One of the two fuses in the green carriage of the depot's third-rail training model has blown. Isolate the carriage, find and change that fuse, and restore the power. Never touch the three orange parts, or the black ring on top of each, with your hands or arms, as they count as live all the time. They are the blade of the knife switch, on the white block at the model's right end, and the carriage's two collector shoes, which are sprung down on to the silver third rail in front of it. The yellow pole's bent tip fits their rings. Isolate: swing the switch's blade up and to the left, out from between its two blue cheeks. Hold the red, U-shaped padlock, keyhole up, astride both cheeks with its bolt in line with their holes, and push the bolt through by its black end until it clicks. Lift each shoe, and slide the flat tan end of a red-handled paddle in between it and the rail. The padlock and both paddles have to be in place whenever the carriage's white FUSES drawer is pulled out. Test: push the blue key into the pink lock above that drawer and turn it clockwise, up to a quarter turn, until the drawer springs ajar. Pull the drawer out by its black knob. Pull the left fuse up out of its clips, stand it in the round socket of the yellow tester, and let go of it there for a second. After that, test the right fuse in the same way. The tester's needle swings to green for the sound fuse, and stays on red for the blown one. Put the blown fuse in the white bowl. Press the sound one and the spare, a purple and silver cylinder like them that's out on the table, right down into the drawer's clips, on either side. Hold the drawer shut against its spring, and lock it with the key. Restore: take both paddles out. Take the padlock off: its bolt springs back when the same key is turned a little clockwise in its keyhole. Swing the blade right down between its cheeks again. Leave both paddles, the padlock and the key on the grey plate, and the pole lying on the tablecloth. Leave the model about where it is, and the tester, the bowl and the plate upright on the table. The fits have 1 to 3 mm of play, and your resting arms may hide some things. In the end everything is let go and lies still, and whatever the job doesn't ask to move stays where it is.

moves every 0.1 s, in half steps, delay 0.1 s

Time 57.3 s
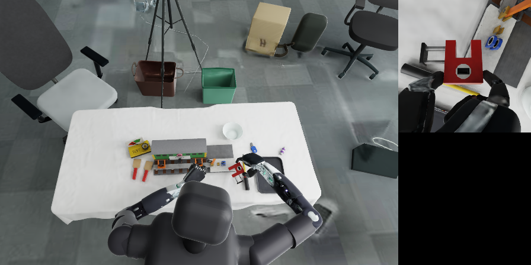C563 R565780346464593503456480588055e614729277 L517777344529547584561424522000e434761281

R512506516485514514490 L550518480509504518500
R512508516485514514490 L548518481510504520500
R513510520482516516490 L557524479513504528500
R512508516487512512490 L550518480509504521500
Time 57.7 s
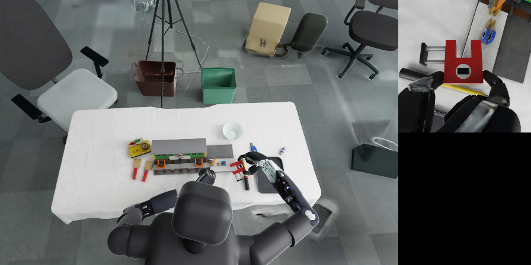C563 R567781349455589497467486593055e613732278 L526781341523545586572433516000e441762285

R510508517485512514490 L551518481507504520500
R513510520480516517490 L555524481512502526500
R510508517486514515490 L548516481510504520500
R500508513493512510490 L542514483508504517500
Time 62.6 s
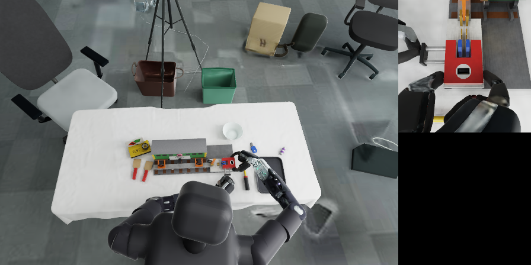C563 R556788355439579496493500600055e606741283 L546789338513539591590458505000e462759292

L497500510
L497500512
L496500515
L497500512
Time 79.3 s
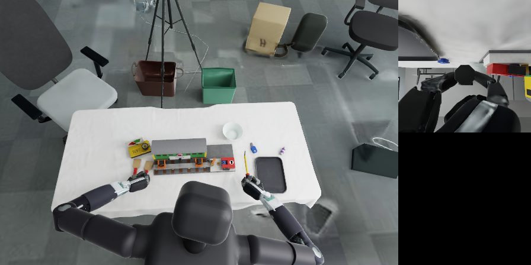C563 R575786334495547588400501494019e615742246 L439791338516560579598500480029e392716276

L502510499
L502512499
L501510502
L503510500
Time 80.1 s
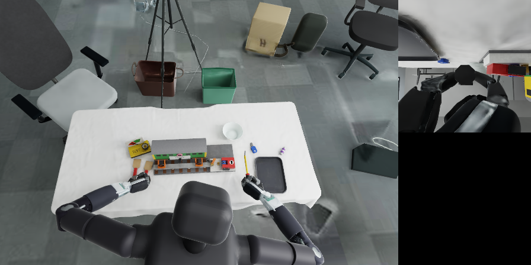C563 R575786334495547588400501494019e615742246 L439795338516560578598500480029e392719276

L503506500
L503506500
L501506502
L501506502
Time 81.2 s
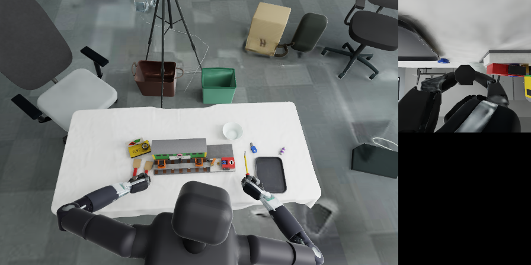C563 R575786334495547588400501494019e615742246 L438797338516560579598500480029e393720277

L506500501502498499470
L504500499500500500471
L502500499500500500494
L502500499500500500494
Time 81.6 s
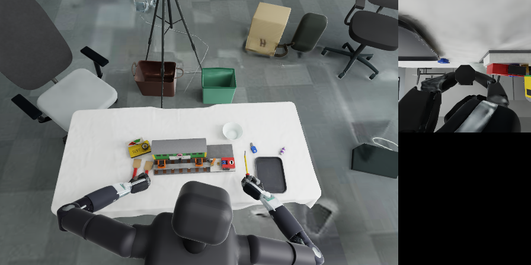C563 R575786334495547588400501494019e615742246 L439796338516559579598500481012e393719276

L500500500500500500494
L501478492
L501456484
L495446484
L495446484
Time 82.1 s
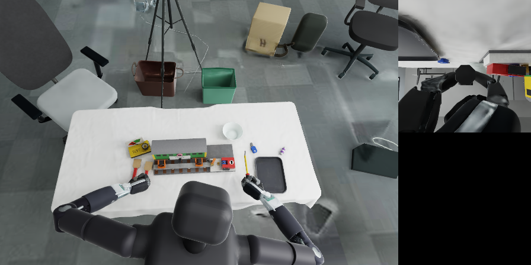C563 R575786334495547588400501494019e615742246 L440791336516559579598499481012e391716275

L496468491
L496490498
hold
hold
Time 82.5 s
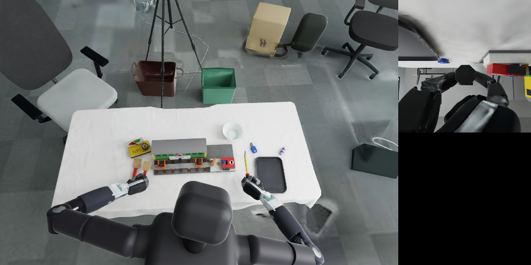C563 R575786334495547588400501494019e615741245 L439785334516559579598500481012e390709274

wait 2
R481476469490494510490 L524462485507496500494
R461452439479488521490 L547424467513492498494
R462454441479488519490 L551424464510496497494
R469466453482490513490 L543440470509496498494
R471470459485490514490 L539448475507496500494
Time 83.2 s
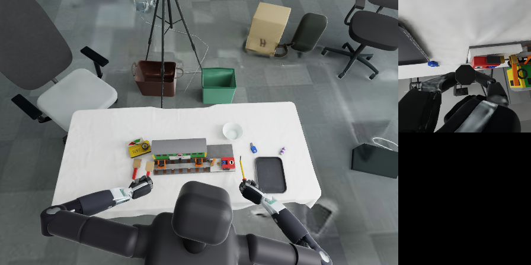C563 R568777323482557580402486488019e618733242 L448771328512552584599500486012e389703272

R482482473490494510490 L527468482504498499494
R483486478489494508490 L532470486504498499494
R475480474487492512490 L545462481507496500494
R470474470485490514490 L556454478509498498494
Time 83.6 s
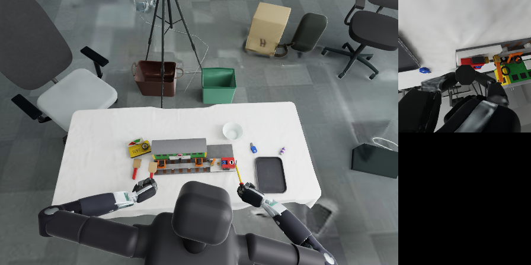C563 R564773318474562574404478485019e619728241 L454765325509550586599501489012e389701272

R481484479490494510490 L539470485
R482488486490494510490 L546482488503500498494
R475486484485492514490 L560484487
R471480482486490515490 L576482485
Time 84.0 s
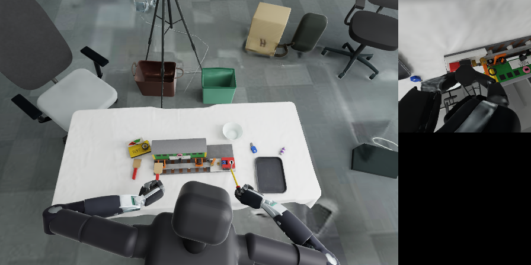C563 R558770314464567565407466483019e619726241 L465759321507547588600502491012e391709275

R480488487492494509490 L553488490
R482492493490494510490 L552504493
R475492494485492514490e500508517 L560520492
R472492496486492515490e499514518 L574524492498504497494
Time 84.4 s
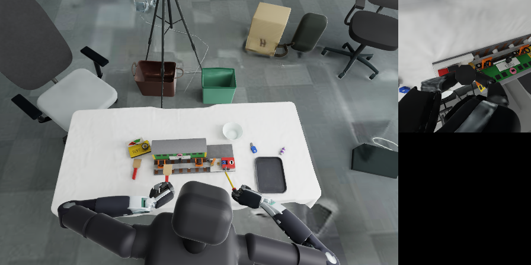C563 R553767311454568557412456481019e619726242 L476759319507547588600502491012e395723280

R483494498492496509490 L551514494
R482496503492496509490 L545522493499504498494
R476500505487492512490 L550538493497504502494e545570503
R473500508485492516490 L560544490494504499494e553578497
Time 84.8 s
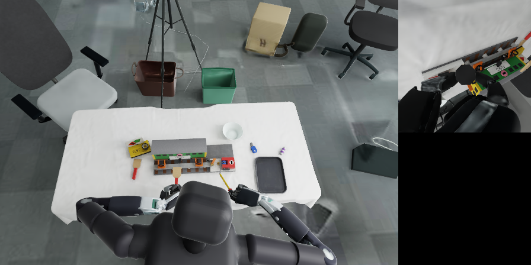C563 R549767311446569548417448481019e619730245 L486765318509548587599503488012e403735285

R482498506490496510490 L540530490
R483502510492494509490 L536534491497502500494
R478506514487492512490 L543546490496504501494
R472506519485492516490 L552554489493506500494e546554485
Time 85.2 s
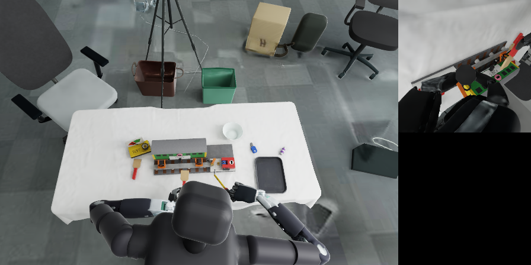C563 R544767312438568538423439483019e617738249 L494774317510551585599502487012e411746284

R480504513491496512490 L535534493e532542476
R482508516490496510490 L530538490494502499494
R479512519487494512490e488520537 L534546492
R477510523490494513490e490516540 L537544489496504501494
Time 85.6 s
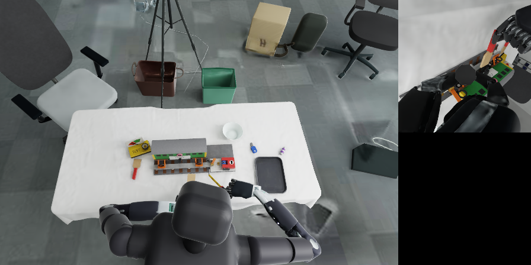C563 R540769315430565529429431486019e614744255 L501783315511554584599502485012e418753282

R482508519492494509490 L532534493
R488504511495496506490 L522520496
R488506514495496506490 L510506497
R486510518492496509490e493504530 L504500499e503506490
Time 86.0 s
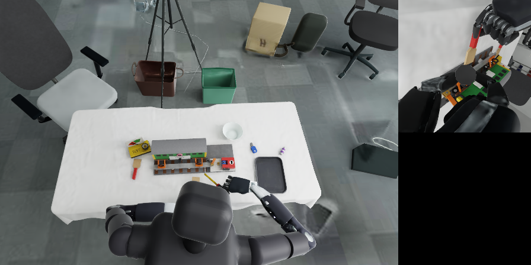C563 R537770318426563524433427487019e612746260 L505788314512555583599502484012e422756282

R486510518492496509490e494500532 Le502506489
R491508514495498504490
R491506512495498504490
R492506509495498504490
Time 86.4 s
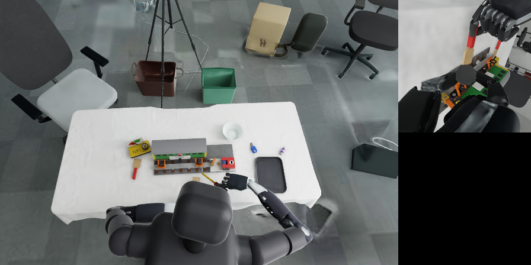C563 R534772321423560519437423489019e610747265 L505787314512555583599502484012e422756281

R493506510496498505490e499492521
R492506509496498505490e500488523
R496506511497498502490
R496504508
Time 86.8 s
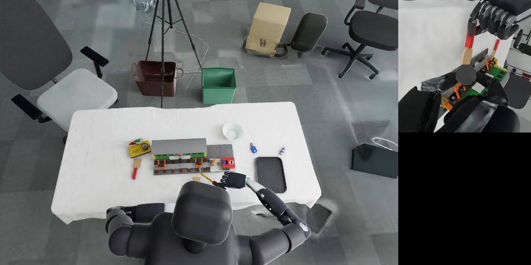C563 R533773323421559516440421490019e610747268 L506787314513555583599502484012e423756281

R498502504
hold
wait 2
R498500514497498500490
R499498528497494500490
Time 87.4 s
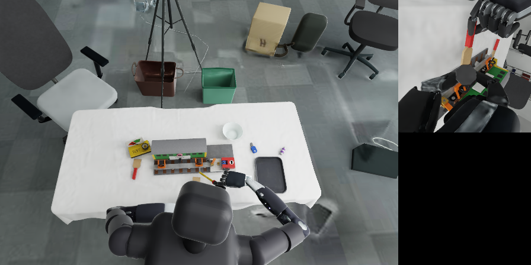C563 R533773324420558514440420491019e609748270 L506787314513555583599502484012e423756281

R498496534
R497496532e494486535
R497496530e498480534 L501500514
R500496533 L503502528
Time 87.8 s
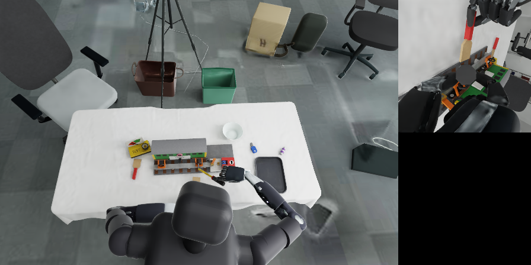C563 R532773330420559512440420490019e607747276 L506788315513555583599502484012e423756282

R500488523 L504500532
R497484510 L503500528
R499486506e507476512 L504500525
R500490503e508472514 L502498513
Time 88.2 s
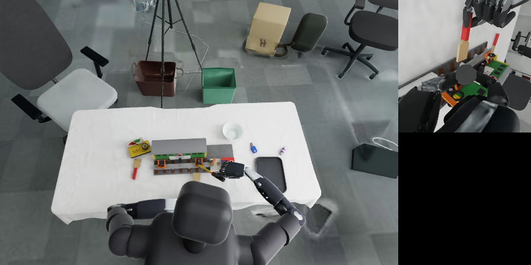C563 R532771333420558512440420490019e607745279 L506788321512555583599502484012e424756284

R501490504 L503498510
R501490504 L501500512
R501492504 L502498513
R501492504 L501498512
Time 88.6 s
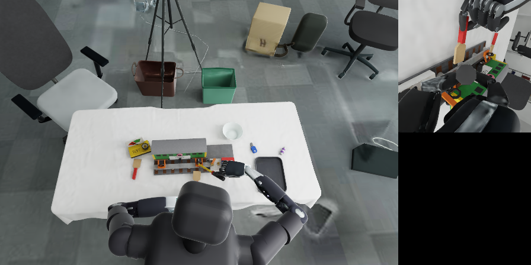C563 R532769334420559512440421490019e607742281 L506788323512555583599502484012e424756285

R501490504e504480509 L501500512
R501490504e506476511 L502500513
R501494504 L502498509
R500496503
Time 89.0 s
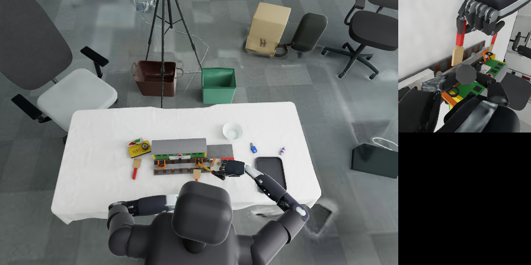C563 R532768334420559512440421490019e608739282 L507788325512555583599502484012e425755286

hold
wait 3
L501500504
L502500509
L501502512
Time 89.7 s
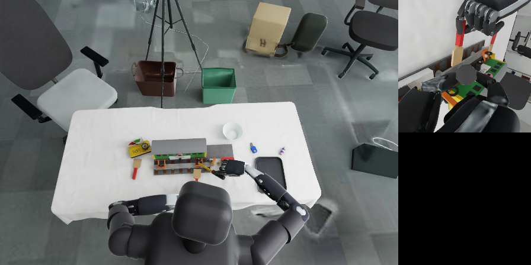C563 R532768335420559512440421490019e608739282 L507788326513555583599502484012e425755286

L502502509
L502500509
L502500509
L503500510
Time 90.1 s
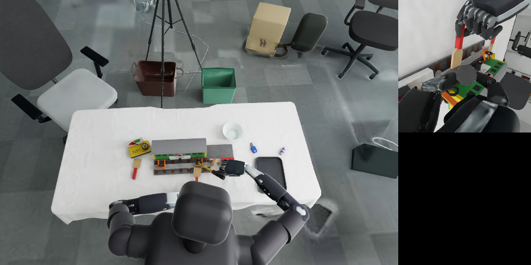C563 R532768335420559512440421490019e608739282 L507788328513555583599502484012e425755287

L502500509
L502500509
L502502509
L501502512
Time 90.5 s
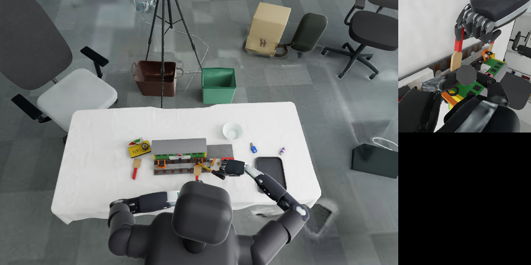C563 R532768335420559512440421490019e608739282 L507788330513555583599502484012e426755288

L502500509
L502500509
L502500509
L501500512
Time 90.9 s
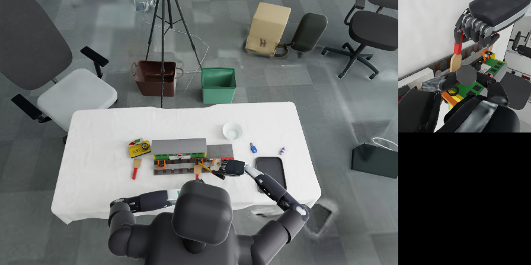C563 R532768335420559512440421490019e608739282 L507789331513555583599502484012e426754289

L502500509
L502500509
L503502510
L503502510
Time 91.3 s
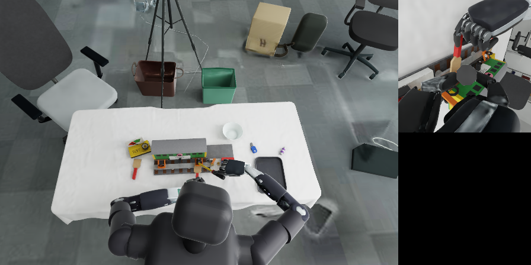C563 R532768335420559512440421490019e608739282 L508789334513555583599502484012e427754290

L503500508
L502500509
L500500510
L501502512
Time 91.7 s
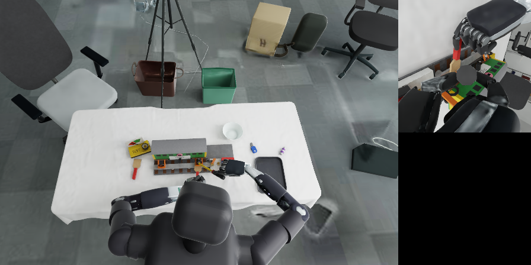C563 R532768335420559512440421490019e608739282 L508789335513555583599502484012e428754291

L502502509
hold
hold
hold
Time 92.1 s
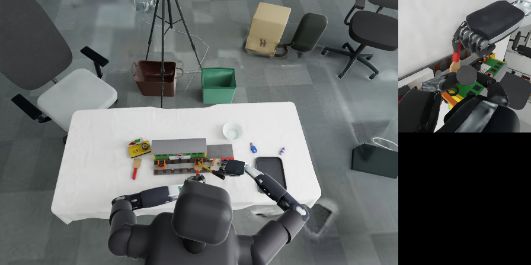C563 R532768335420559512440421490019e608739282 L508789337513555583599502484012e428754292

hold
R500508497
R501516494
R500522490
R500524490
R502516493 L500500500500502500528
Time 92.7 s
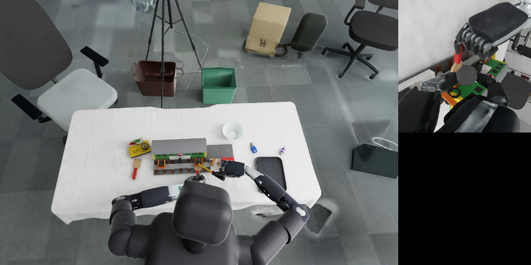C563 R532770333420558513440420489019e608740282 L508789337513555583599502484012e428754292

R500508497e502492503 L500500500500502500528
R502504499e501492504 L499500498500500500516
L497500500500500500505
hold
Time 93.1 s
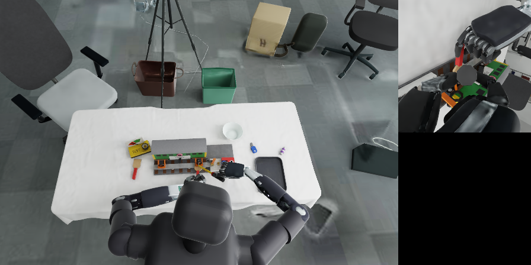C563 R532771333420558513440420490019e608739282 L508789337513555583599502483025e428754292

hold
hold
L494488472
L488478444
L466478445498498501506
